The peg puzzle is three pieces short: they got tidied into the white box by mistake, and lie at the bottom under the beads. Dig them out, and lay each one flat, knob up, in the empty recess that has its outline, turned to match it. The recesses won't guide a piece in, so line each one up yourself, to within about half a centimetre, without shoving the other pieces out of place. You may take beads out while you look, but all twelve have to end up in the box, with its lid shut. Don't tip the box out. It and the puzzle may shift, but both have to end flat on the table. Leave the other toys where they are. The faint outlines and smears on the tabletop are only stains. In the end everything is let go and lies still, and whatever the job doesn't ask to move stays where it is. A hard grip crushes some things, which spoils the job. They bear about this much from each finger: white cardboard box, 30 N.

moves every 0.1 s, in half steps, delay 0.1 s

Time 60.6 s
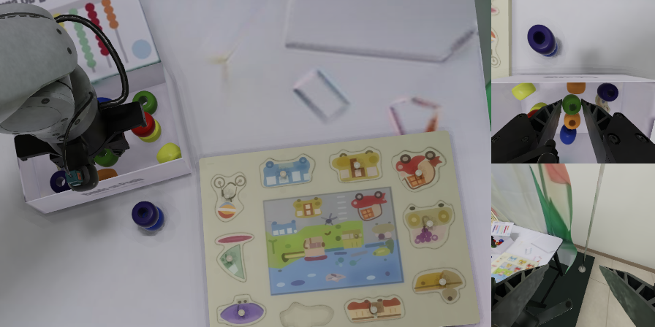C573 R602636299472558576594500535079e610600173 L432712316500600499403499475030e413585273

L501508502
L501502502502500499514
L501500502502500499507
hold
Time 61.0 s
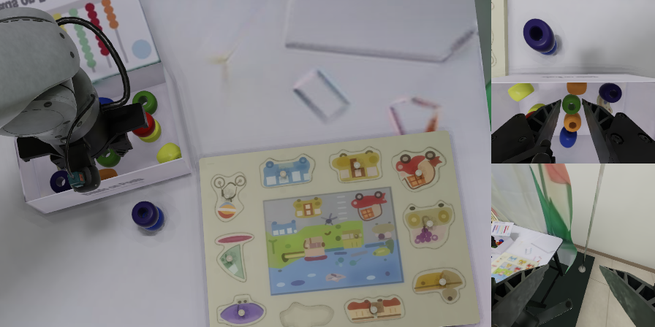C573 R602636299472558576594500535079e610600173 L432713316500600500403500475039e413585274

hold
hold
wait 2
L500482500
L500464500
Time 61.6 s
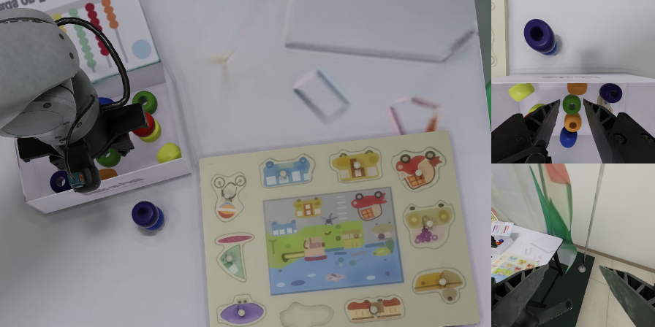C573 R602636299472558576594500535079e610600173 L432713316500600500403500475037e413585273

L491446502500500500494
L482440499500502500494
L465460501500500500486e463484468
L458482501500500500489e466502472
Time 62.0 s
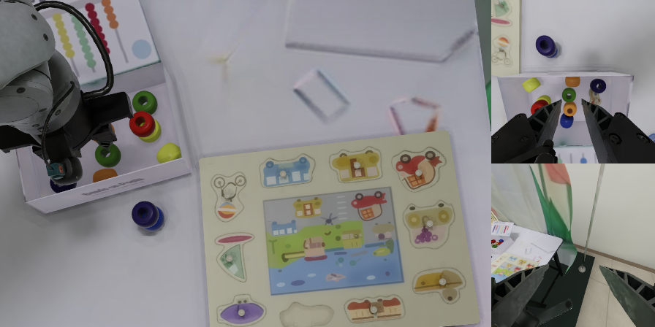C573 R602636299472558576594500535079e610600173 L429702316500600500403500476026e409579269

L461494498500500500495
L471496499
L475496500500500500493
L479498501500498500493
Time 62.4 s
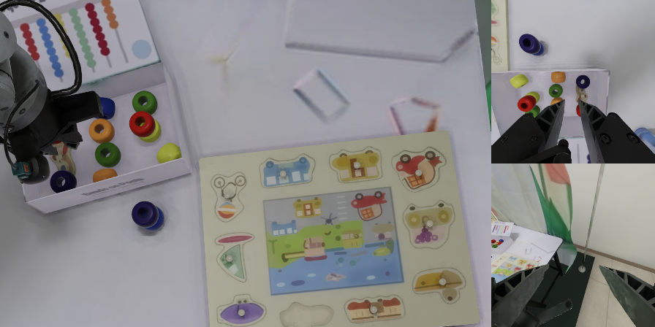C573 R602636299472558576594500535079e610600173 L423701316500600500403500477019e405579266

L481498501
L485498500
L487500501
L488500499
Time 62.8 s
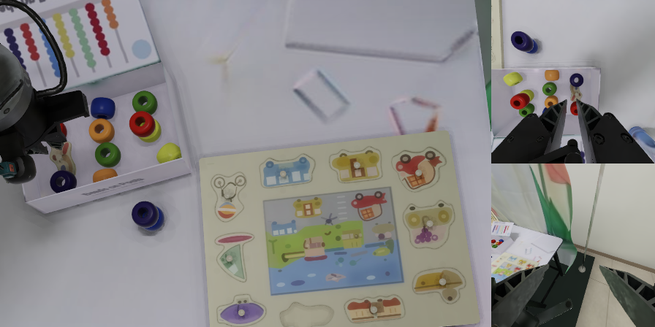C573 R602636299472558576594500535079e610600173 L419701316500600500403500476015e403579264

L488500499
L488498499
L492498500
hold
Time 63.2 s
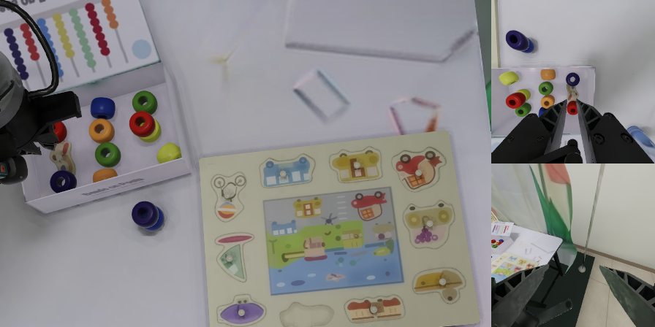C573 R602636299472558576594500535079e610600173 L417701316500600500403500476015e403579264

hold
hold
L499516502
L499532502
L501542498
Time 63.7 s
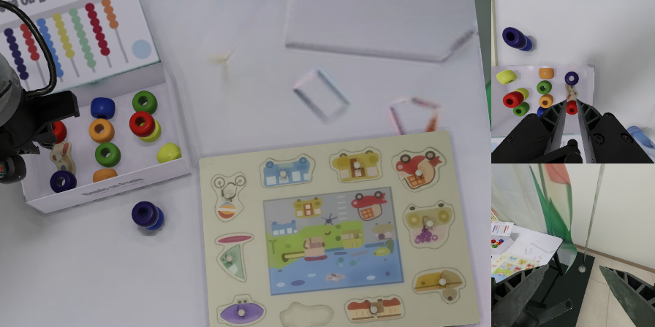C573 R602636299472558576594500535079e610600173 L417703316500600500403500475015e403580264

L501542498
L501534498
L502528499
L504520501
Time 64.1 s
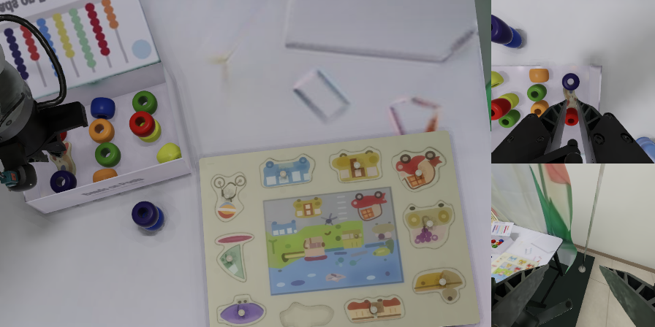C573 R602636299472558576594500535079e610600173 L417710316500600500403500475015e405585267

L502516499
L502510501e496512499
L502508501
L502506499
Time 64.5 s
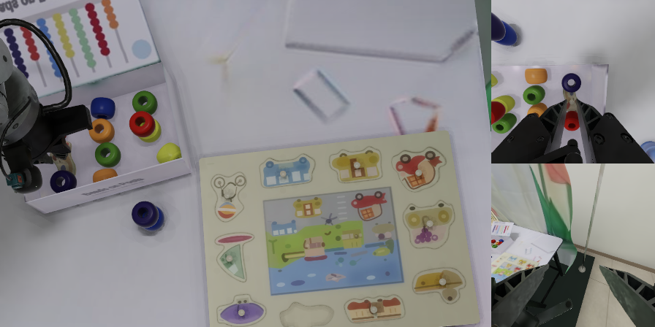C573 R602636299472558576594500535079e610600173 L417712316500600500403500476015e405587268

L501506498
L501504498
L502504499
L502502499500502500485
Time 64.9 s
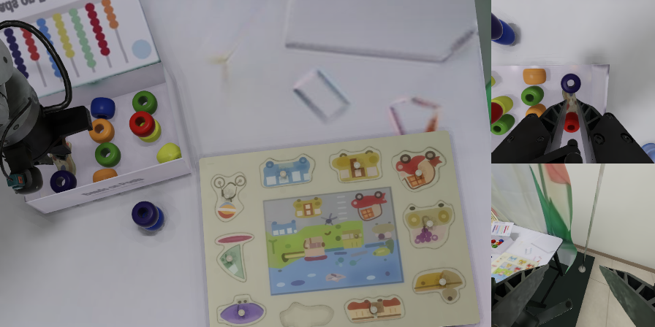C573 R602636299472558576594500535079e610600173 L417713316500600500403500476015e405588268

L502502499500502500485
L502502499500500500494
L502502499500500500495
L502502499500500500495
L502492499
L502482499
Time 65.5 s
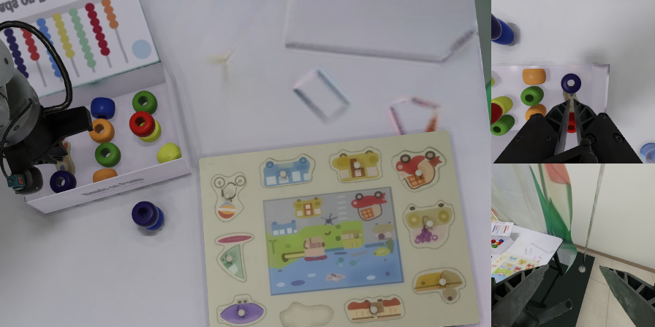C573 R602636299472558576594500535079e610600173 L417713316500600500403500476006e405587267

L499474502
L495472503
L496454501
L498436501
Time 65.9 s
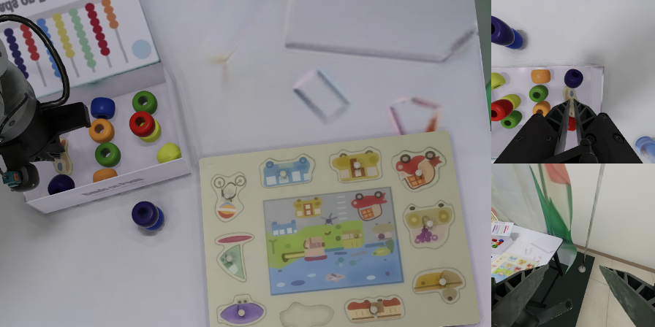C573 R602636299472558576594500535079e610600173 L417708316500600500403500476006e404584266

L498434506
L498440506e477478469
L497466503e483492479
L501488504
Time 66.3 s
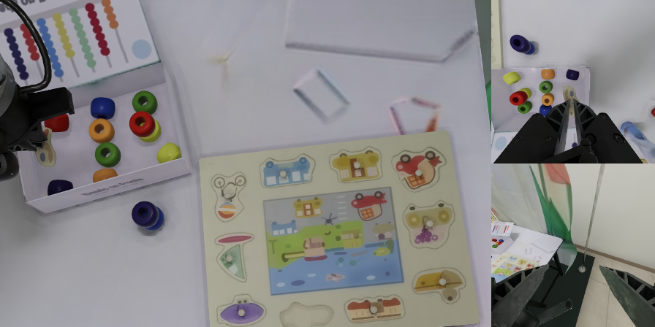C573 R602636299472558576594500535079e610600173 L417696316500600500403500476006e400579261

hold
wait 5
L525498484500490500495
L550498468500478500495
L540500473501486498495
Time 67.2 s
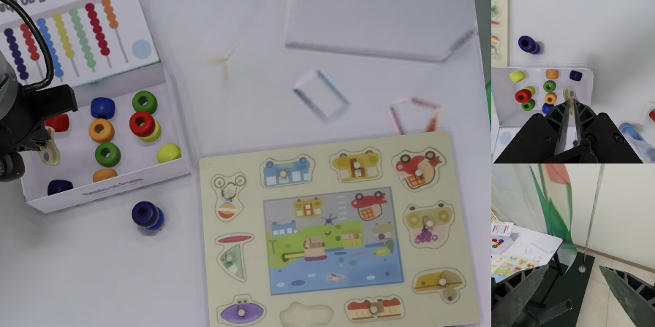C573 R602636299472558576594500535079e610600173 L420696314499600500405499470006e399578260

L540498475501486498495
L550498468500476500495
L562498462498478499495
L562498462500478500495e496510499
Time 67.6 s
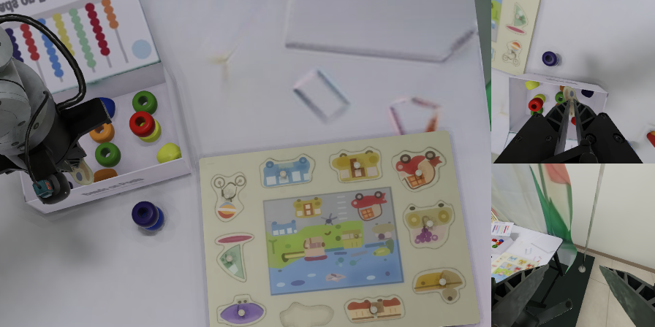C573 R602636299472558576594500535079e610600173 L429695308500600500410500456006e399577259

L562500460501476498495e494514498
L563502457499476498495
L559504457498476499495
L563504457498476499495
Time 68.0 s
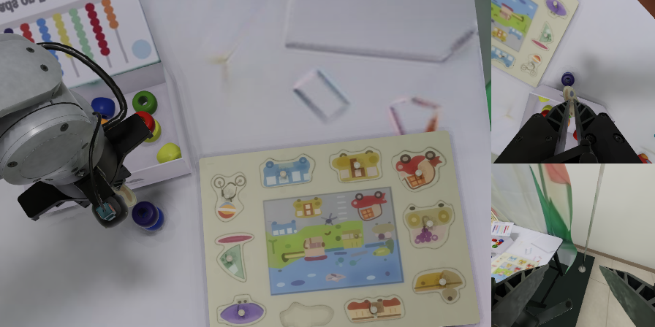C573 R602636299472558576594500535079e610600173 L441695300500600501420500439006e399579260

L559506457498478499495
L561508458498480499495e509524515
L563512458501476498495e510532517
L561514456499476498495
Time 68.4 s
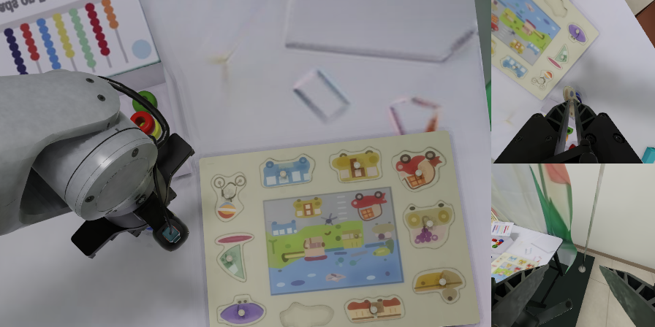C573 R602636299472558576594500535079e610600173 L453696293499600501433501426006e402582263

L559516457498478499495
L563518458498478499495
L561516456498478499495
L561516456499478498495
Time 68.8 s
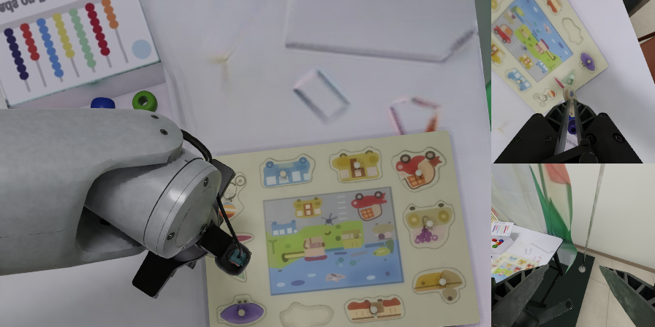C573 R602636299472558576594500535079e610600173 L466699284499600501451500413006e406589269

L563518457499476498495
L559518456498478499495
L561516456498478499495
L556514459498478499495
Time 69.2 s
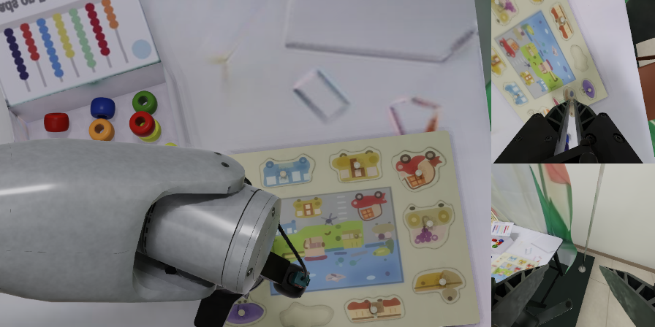C573 R602636299472558576594500535079e610600173 L477702277499600501465501406006e411597272

L549514463499482498495
L532510479501490502495
L516504488
L512506493502496501495
